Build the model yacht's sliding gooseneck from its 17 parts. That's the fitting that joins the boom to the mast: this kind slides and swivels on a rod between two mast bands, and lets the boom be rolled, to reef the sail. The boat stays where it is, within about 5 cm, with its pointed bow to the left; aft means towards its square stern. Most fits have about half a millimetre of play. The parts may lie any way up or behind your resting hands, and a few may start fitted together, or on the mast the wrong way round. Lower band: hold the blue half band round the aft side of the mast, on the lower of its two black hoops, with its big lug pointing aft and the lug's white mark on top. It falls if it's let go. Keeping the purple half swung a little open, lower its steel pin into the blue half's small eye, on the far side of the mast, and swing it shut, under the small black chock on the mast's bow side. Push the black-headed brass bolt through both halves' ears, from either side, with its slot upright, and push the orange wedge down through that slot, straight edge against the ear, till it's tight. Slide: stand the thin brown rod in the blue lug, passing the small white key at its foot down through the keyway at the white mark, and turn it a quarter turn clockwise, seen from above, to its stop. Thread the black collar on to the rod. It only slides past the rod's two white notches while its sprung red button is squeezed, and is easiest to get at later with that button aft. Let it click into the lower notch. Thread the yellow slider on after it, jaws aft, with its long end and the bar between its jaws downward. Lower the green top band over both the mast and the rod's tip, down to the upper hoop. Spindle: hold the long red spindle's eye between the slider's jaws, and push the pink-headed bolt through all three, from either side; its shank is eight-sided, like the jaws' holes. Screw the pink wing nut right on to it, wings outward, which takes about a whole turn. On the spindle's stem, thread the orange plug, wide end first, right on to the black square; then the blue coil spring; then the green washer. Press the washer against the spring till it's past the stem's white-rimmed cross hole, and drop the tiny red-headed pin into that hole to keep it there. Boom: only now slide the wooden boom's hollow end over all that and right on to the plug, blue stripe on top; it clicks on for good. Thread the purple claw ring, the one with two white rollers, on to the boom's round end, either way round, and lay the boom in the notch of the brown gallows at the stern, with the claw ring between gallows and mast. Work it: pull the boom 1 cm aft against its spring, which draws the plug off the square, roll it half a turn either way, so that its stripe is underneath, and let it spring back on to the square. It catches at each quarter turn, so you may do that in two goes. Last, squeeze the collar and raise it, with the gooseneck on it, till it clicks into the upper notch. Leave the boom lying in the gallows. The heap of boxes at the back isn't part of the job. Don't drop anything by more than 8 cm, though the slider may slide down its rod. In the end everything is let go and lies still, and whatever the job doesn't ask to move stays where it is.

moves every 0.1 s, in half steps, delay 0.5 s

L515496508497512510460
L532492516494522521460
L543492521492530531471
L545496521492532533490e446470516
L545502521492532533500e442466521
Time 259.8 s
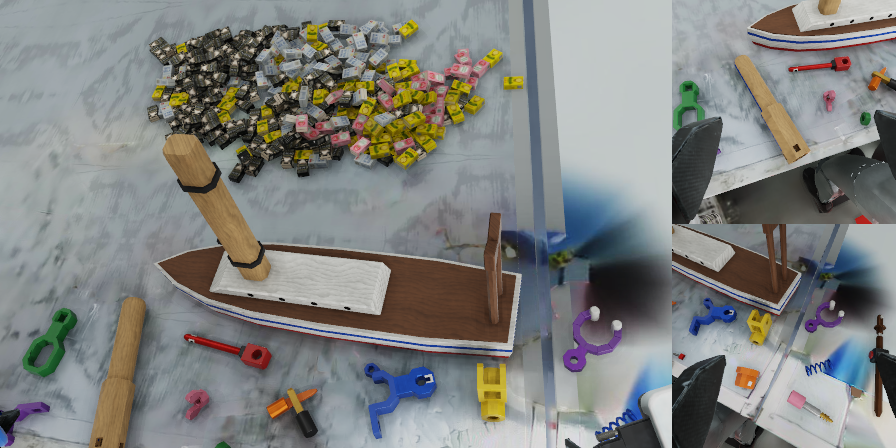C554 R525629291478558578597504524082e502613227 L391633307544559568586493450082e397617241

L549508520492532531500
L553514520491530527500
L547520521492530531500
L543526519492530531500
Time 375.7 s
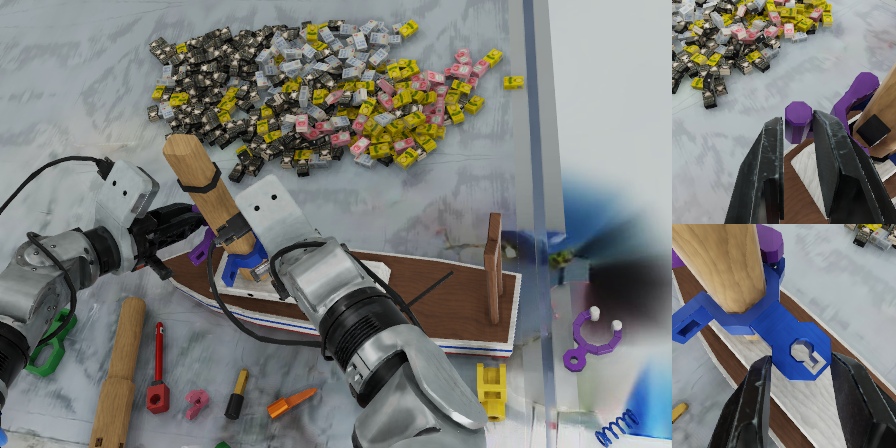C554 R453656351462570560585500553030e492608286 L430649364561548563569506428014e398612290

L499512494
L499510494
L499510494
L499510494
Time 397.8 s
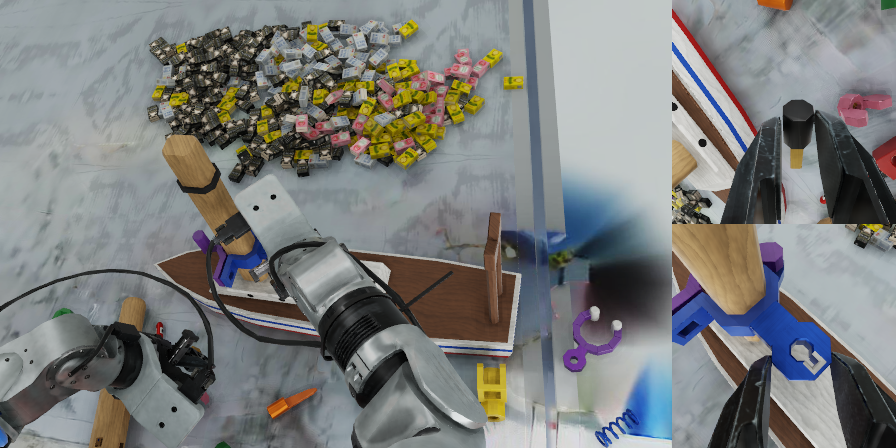C554 R453656351462570560585500553030e492608286 L429668323534591523430541441016e391616273

L485492510489460475490
L485492512489460475490
L485492510487462473490
L485494508487462473490
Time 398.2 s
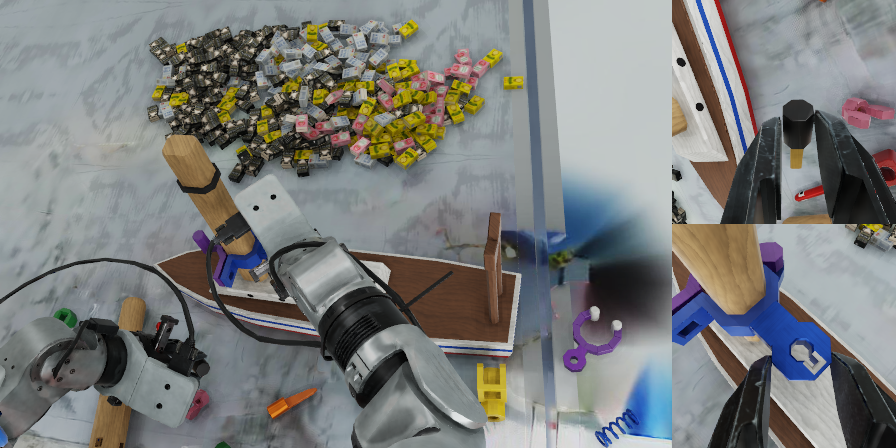C554 R453656351462570560585500553030e492608286 L428666325541587527453546425016e392618270

L485494508485462474490
L487496508485462474490
L485496508485464474490
L485496506485464472490
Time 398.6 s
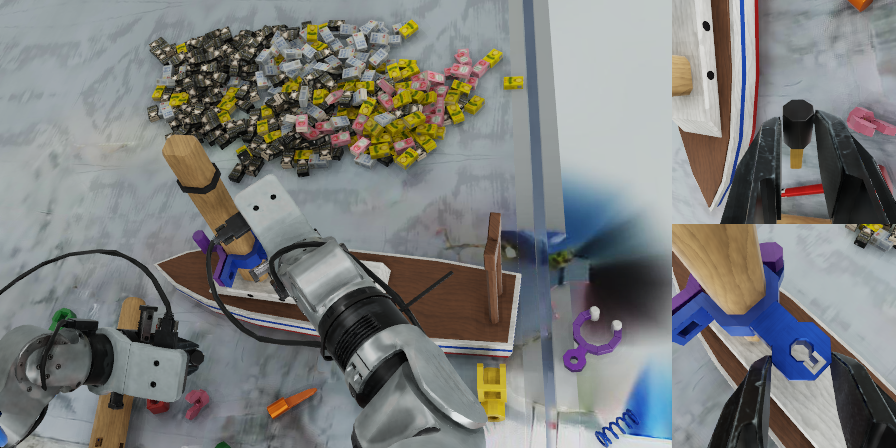C554 R453656351462570560585500553030e492608286 L427664327548582532479546414016e393619267

L485496506483464472490
L487498506483464472490
L487498506483466472490
L487498506483466472490
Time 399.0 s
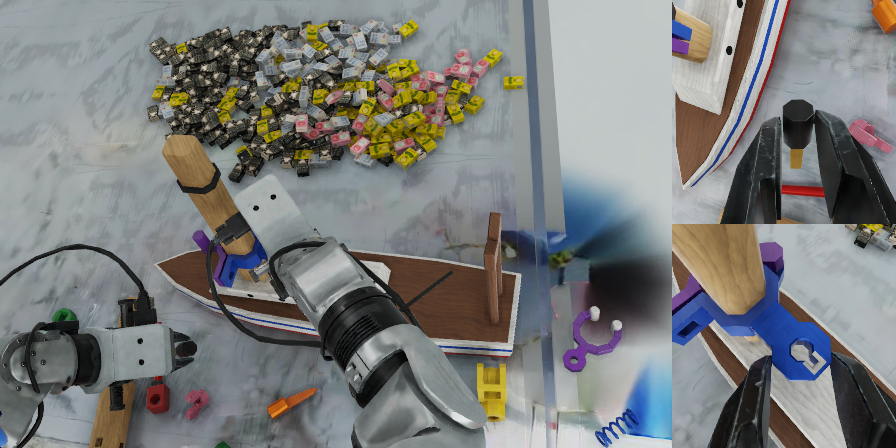C554 R453656351462570560585500553030e492608286 L425663329553576537505541409016e395620265

L487498506482468470490
L489500505482468470490
L489498507482468470490
L491498509482470468490
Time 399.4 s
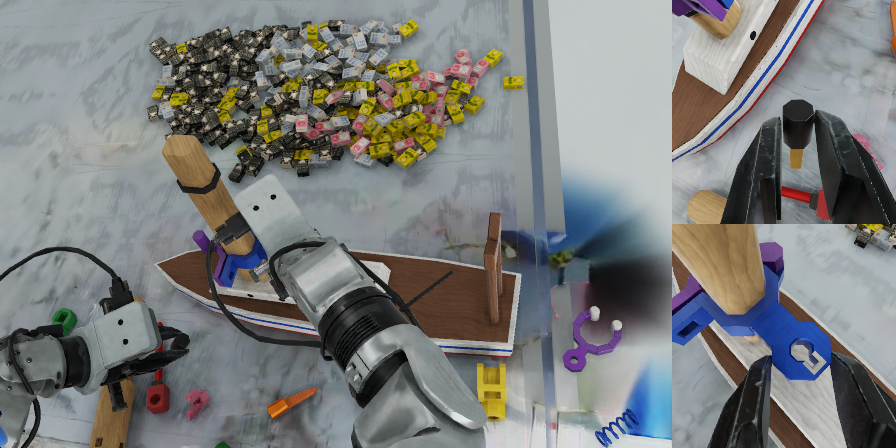C554 R453656351462570560585500553030e492608286 L424662330557571542531529409016e397622264

L491498509482470468490
L493498507482470468490
L493498507482472468490
L493496509482472468490
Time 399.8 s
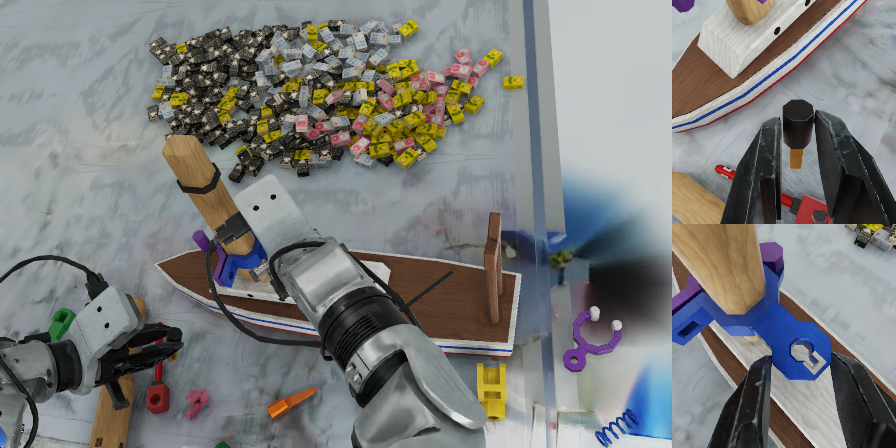C554 R453656351462570560585500553030e492608286 L422661332561564547552513415016e400623264

L493498511482474466490e520506512
L495498509482474464490
L493500509482474464490
L493500507482474466490
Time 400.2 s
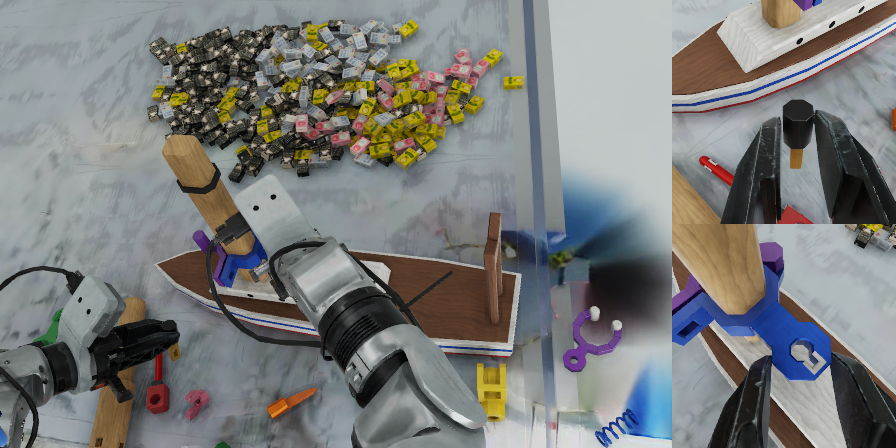C554 R453656351462570560585500553030e492608286 L421660334563557552567494426016e402623265

L497498508484476464490
L499498510484476464490
L499498512484478464490
L501498510483478462490
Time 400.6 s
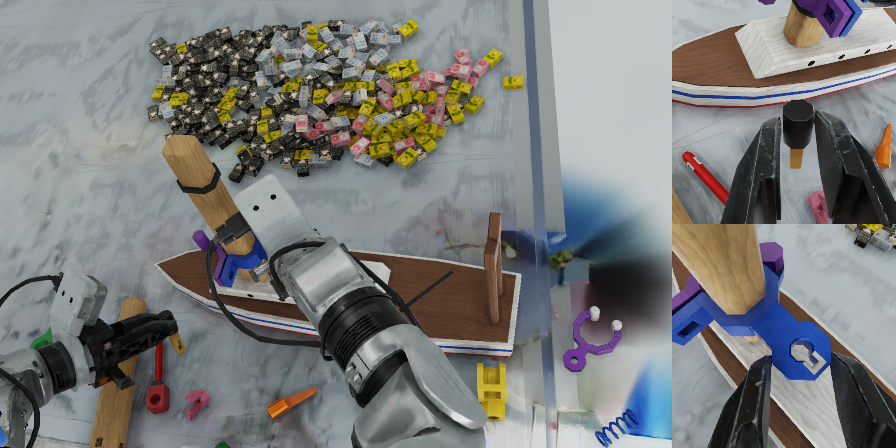C554 R453656351462570560585500553030e492608286 L420659336565549558575472440016e405624267

L501498510483478462490
L501498512485478461490
L502498514485480461490
L504498514487480461490
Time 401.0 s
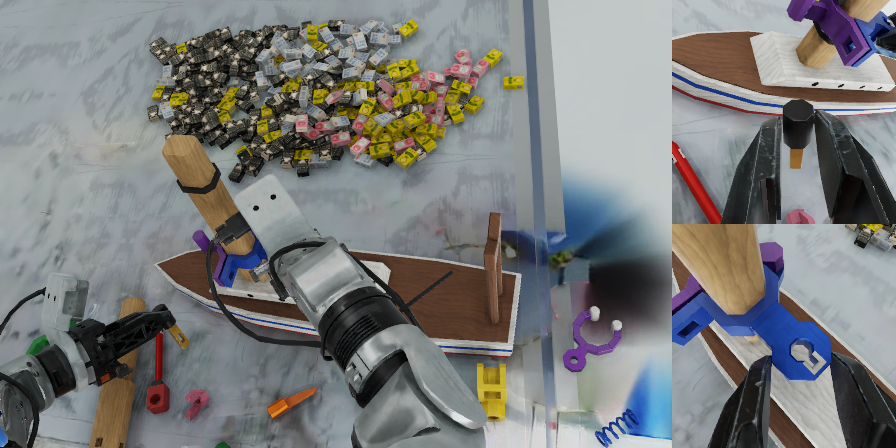C554 R453656351462570560585500553030e492608286 L419659338565541564575451455016e407624269

L506498513487482459490
L506496513487482459490
L506496515487482459490
L506496515489482459490
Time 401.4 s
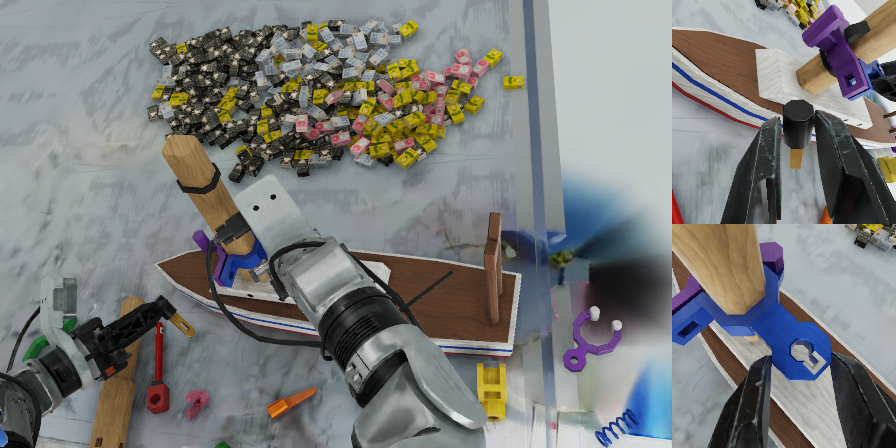C554 R453656351462570560585500553030e492608286 L418658341564532570567431470016e409624272

L510496517489484457490
L510496517491484457490
L510496517491486461490
L508496515494486466490
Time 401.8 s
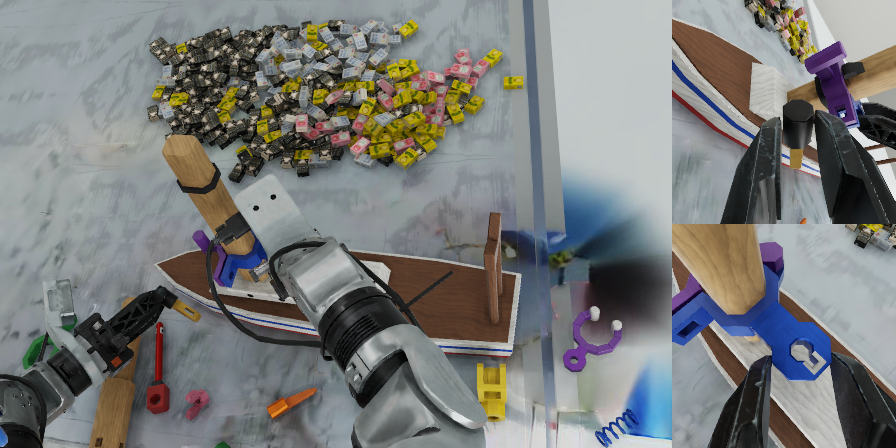C554 R453656351462570560585500553030e492608286 L419657344561522576551416483016e410624275

L509496511495490472490
L507498507496494482490
L509498507498498484490
L511496509498498484490
